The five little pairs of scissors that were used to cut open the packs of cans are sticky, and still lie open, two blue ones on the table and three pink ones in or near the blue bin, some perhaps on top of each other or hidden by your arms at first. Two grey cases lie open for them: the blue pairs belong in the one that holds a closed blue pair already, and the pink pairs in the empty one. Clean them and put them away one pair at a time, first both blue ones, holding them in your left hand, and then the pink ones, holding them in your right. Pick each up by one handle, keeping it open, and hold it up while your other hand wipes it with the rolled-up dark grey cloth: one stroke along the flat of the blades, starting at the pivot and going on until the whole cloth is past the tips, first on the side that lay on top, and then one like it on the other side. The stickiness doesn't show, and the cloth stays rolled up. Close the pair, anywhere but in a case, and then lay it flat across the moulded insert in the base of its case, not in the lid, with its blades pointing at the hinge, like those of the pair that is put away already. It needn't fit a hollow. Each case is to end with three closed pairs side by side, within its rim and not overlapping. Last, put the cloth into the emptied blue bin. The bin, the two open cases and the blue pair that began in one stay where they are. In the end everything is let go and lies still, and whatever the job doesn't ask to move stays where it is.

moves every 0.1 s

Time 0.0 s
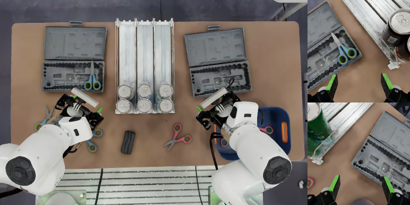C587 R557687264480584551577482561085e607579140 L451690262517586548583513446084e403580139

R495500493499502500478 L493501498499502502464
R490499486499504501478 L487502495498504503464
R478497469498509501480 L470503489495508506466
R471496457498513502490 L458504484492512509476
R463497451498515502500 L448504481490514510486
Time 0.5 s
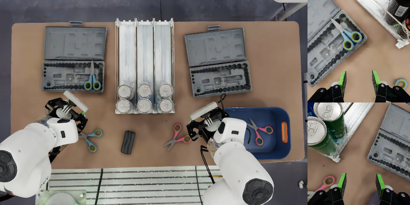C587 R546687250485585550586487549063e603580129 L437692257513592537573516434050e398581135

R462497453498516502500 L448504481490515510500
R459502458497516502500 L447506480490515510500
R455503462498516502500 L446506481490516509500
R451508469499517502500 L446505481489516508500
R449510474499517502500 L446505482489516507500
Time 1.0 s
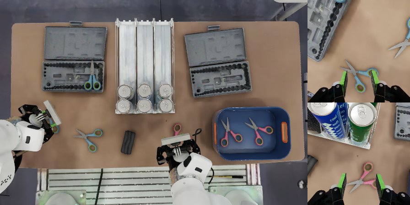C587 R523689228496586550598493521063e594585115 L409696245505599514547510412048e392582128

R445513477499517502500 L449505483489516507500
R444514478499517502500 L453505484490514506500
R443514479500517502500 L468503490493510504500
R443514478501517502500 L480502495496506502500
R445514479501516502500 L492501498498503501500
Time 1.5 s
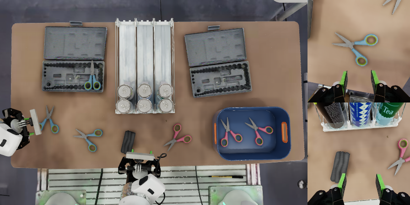C587 R494696214507587549599498489063e577590117 L391698238500600501529501404048e390582129

R448513480501515501500 L496500499
R463509486501511501500
R476506490501507500500
R492502497
R498501500
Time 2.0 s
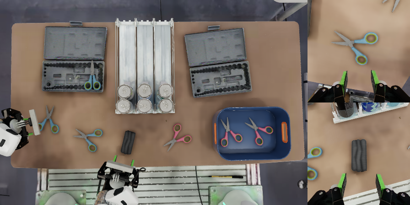C587 R481699207513586549597500475063e564598115 L391698238500600500528500404048e390582129

hold
hold
hold
R499506501 L501506499
R499511503499499500500 L501512498
R499520508500498500500 L502524498500502500500
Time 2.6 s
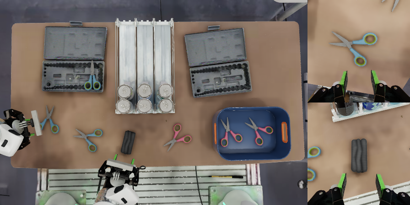C587 R481703208512587548597500476063e563598115 L391701237499600500528500404048e391582130

R499525510 L501531498500503500500
R500523508 L501527499
R499516506500499500500 L501519500
R500509505 L501512500
R501507505 L500512500
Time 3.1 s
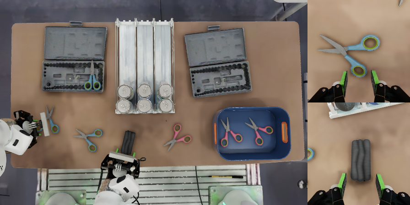C587 R481711212512587549597500477063e558602116 L391712236499600499526500403048e392581137

R500505503500500500460 L500509501501500499460
R499503501500500500460 L501506501501500499460
R499501501500500500460 L501503501500500499460
R500501501500500500460 L501501501500500500465
R499501501500500500460 L501501501500500500467
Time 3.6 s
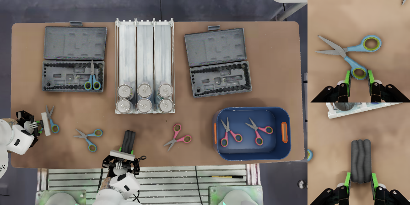C587 R481712213512587549597500477043e557602117 L391714236500600500525500403034e392581139

R499501500500500500460 L500501500500500500467
R499501500500500500460 L500501500500500500467
hold
R500493500 L501488500
R500486500 L502474500
R501468500 L523464501500506496490
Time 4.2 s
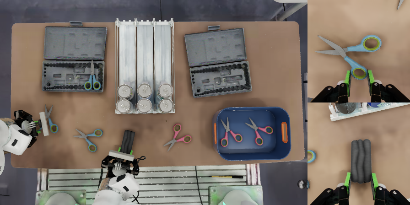C587 R480709213511586549597500477043e559601116 L393707237500600500524500403034e391581135

R501455498 L542465501500511492490
R502447498 L560473503500513489490
R503447499 L561475505500514489490
R509450506498498504490 L562475504501515489490
R514452510495496509490 L561474503502514489490
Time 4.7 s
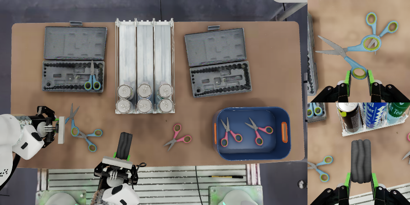C587 R481682214506588547598504479043e571593117 L424693240519598500498501400034e388582132

R523460517491494514490 L561474503502514489490
R519478512493495511490 L534484501501508493490
R519481512493494512490 L534485503501508493490
R512486507496496509490 L521490502502506495490
R521478516493494514490 L541483503502508493490
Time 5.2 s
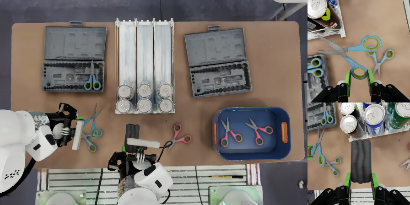C587 R489668223483592535596523487043e589583124 L444684242531595500481506402034e388582136

R516487512494495511490 L523490502502506496490
R524477519491492518490 L539484503502508493490
R527471523489490523490 L549480504505511491490
R536462531488488529490 L566473505505513488490
R537464530489488528490 L563476506506513489490
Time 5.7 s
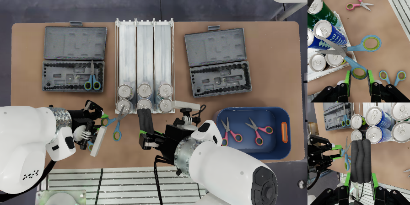C587 R504652237444582514582557493043e602580130 L470675245545589500465518408034e391581141

R529464526489489528490 L560475507506513489490
R527467526491490526490 L551485505506511490490
R527471526492490525490 L543496504505509492490
R513487513494493518490 L521513503502504495490
R503499503496495512490 L507519500
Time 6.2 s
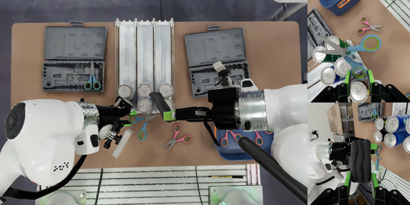C587 R516637249415552492552585493043e607579142 L490673248556583500455530416034e399581149

R490513490498498505490 L498513500
R486519485
R489519487 L502495500
R493513491 L500497499
R499505497 L500498499
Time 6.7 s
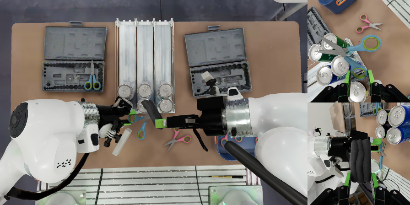C587 R511643244413549491549587493043e607579142 L490675248556583500455531416034e400581150

R500504498 L500498499
R500503499
R500503499
R500503499
R500503499
R500503499
hold
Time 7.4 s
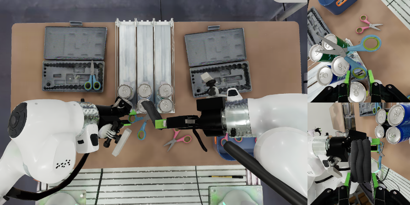C587 R511644243413549491550586492043e607579141 L490675248556583500455531416034e400581149

hold
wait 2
R500498497 L500498497
R500496494 L500496494
R500490485 L500491485
R501487478 L499488479
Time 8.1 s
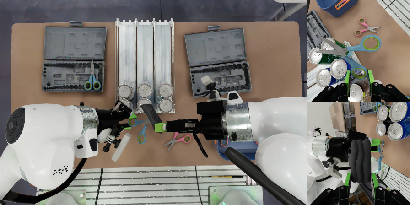C587 R510641240413549491550586492043e608579138 L490672243557582499454531416034e397581147

R501485475 L498485477
R500486476 L497486479
R500491483 L499491485
R500495489 L500495491
R501499496 L499499498
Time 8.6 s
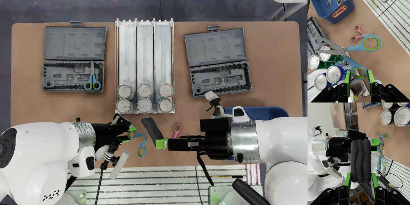C587 R511636231413549491550586492043e612580129 L490667235557582500455531416034e389581140

R500499498
hold
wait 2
R495506497502498496490
R489512496504496493490
R485518492504496493490
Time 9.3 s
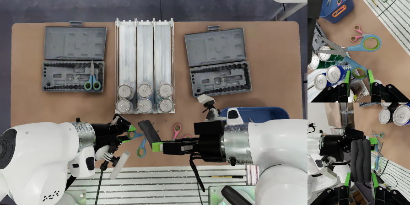C587 R508639229417555489555583497043e611580129 L490667235556583500455531416034e389581140

R486521489502498495490
R493520489501500497490
R495516491
R499509495
R501508498
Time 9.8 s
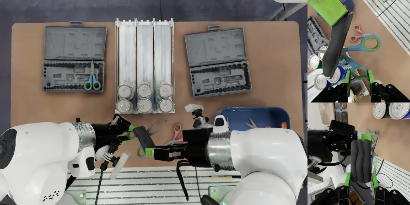C587 R505648224419558489559581499043e610580128 L490667235556583500455531416034e389581140

R502504500
R502502500
R503500502
R505500504
R507499505
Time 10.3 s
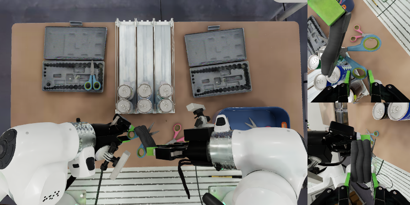C587 R506648225419558490558581499043e611580129 L490667235556583500455531416034e389581140

R507498506
R507498507
R507499507
R507499507
R508499507
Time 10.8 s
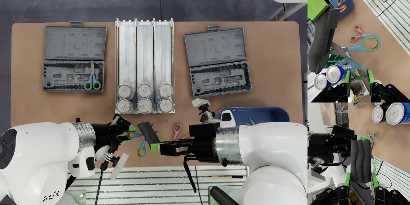C587 R509646228419558490558582499043e611580129 L490667235556583500455531416034e389581140

R509499508
R509499509
R510498510
R510498510
R512496511
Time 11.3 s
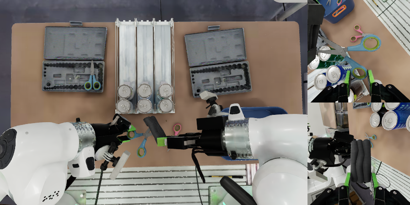C587 R513644233419558490558581499043e610580131 L490667235556583500455531416034e389581140

R512493511
R513490512
R514491512
R514494511
R515497510
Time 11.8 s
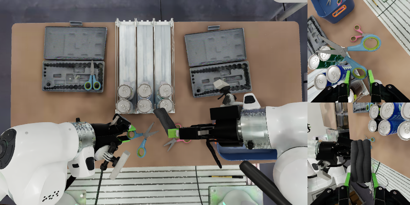C587 R520640239419558490558581499043e610579133 L490667235556583500455531416034e389581140

R517510506499500499490
R518522502498501498490
R511532490497501498490
R503534482498502498490
R490529479
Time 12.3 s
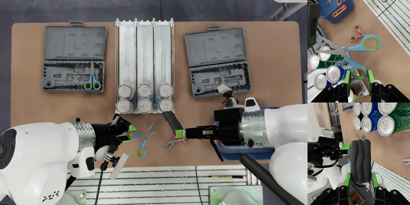C587 R526653235421560489561579494043e611579133 L490667235556583500455531416034e389581140

R482523479
R476515482
R475511484
R477501488
R480496491
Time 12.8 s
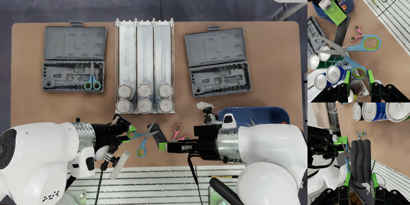C587 R514659226421561490561579495043e611580129 L490667235556583500455531416034e389581140

R487493497
R492495499
R496497501
R496496501
R498496503
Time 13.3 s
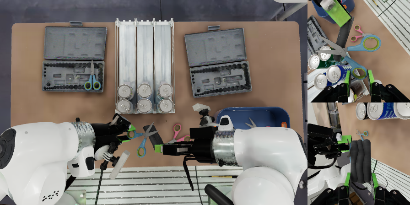C587 R512657225421561490561579494043e611580129 L490667235557582500455531416034e389581140

R500495504
R501495507 L501501499
R503494509 L501501499
R503494509
R503494509
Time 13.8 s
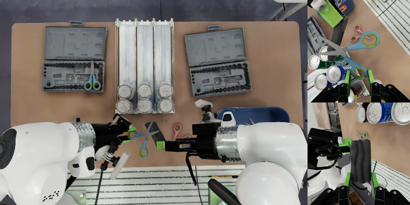C587 R513656228421561490562579494043e611580130 L490667235557582500455531416034e389581140

R503493509
R504493510
R504493510
R504493511
R504493512
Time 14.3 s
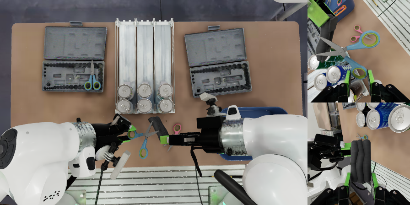C587 R516654232421561490562579494043e610579133 L490667235556583500455531416034e389581140

R505492513
R508492513
R510492513
R513492513
R514491513
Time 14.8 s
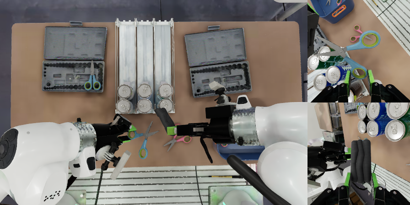C587 R521650239421560490561579494043e610579134 L490667235556583500455531416034e390581140

R522493495501498501490
R529496478502497502490
R522500446503498503490
R509501426503499503490
R483504425
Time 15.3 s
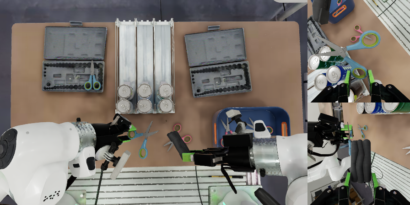C587 R530648217419558489558582500043e617584115 L490667235556583500455531416034e389581140

R469504439
R455506461
R454508475
R463510497
R472513511
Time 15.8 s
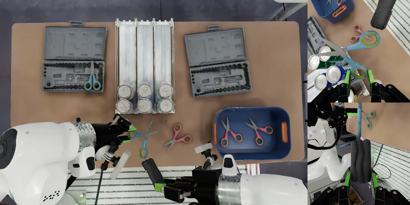C587 R511652200419558490558581499043e621589106 L490667235556583500455531416034e389581140

R478514520
R477515517
R484509511
R491504507
R498500503
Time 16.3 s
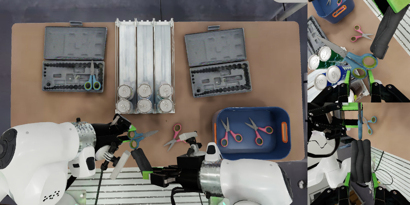C587 R503657206419558490558581499043e615583117 L490667235556583500455531416034e389581140

hold
hold
hold
hold
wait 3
L492502504498497502490
